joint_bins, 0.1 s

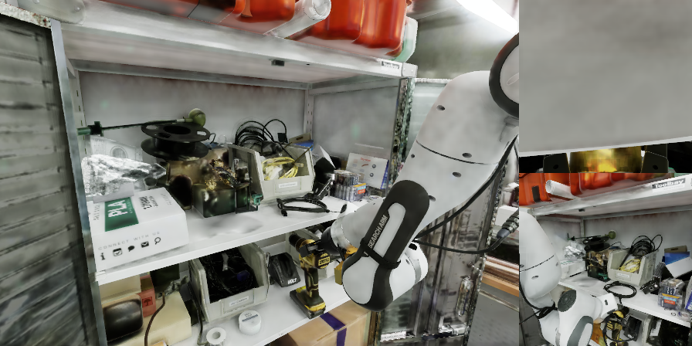R joints 5 35 -8 -127 -4 213 6, 707 -17 -122, 77 -2 -64, -2 -100 0, 59. Camera 162 448 275, 86 -45 -22, -46 -89 1

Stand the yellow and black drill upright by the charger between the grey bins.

127 128 128 128 127 126 128 254
